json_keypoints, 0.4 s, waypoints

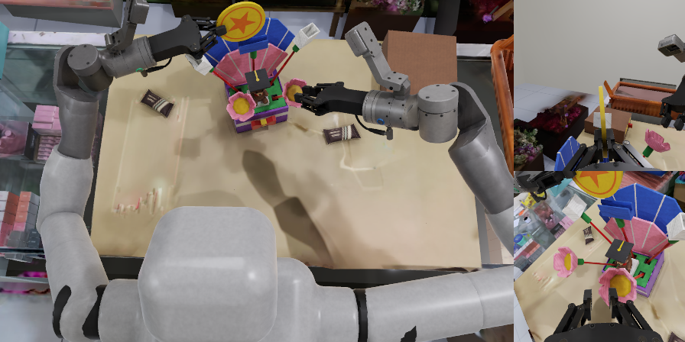R 404 -121 275, 39 77 -50, 72 -59 -36, 21. L 513 36 329, 32 -94 8, -94 -31 11, 5. Camera 2 -45 1040, 31 1 -95, 2 -100 -1
{"right": {"points": [357.5, -213.7, 334.9, 389.4, -108.8, 282.0, 418.8, -133.0, 267.5]}, "left": {"points": [474.9, 149.6, 319.9, 501.5, 32.4, 330.4, 525.0, 40.2, 327.5]}}

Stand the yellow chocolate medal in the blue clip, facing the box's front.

{"right": {"points": [357.6, -213.7, 334.9, 389.2, -108.6, 282.2, 419.1, -133.2, 267.3]}, "left": {"points": [477.1, 126.1, 331.0, 504.8, 8.9, 332.2, 523.8, 15.1, 332.0]}}
